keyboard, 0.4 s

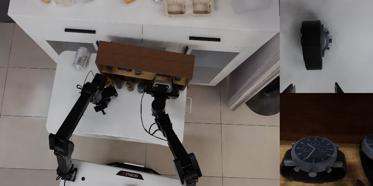R 118 1254 347, 17 22 96, 98 -1 -17, 80. L -205 1310 245, -1 100 0, 44 0 -90, 43. Camera 1394, 0 98 22, 100 0 0

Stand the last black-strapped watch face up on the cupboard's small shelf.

R> d4 r6 s42 x1 L> a1 f25
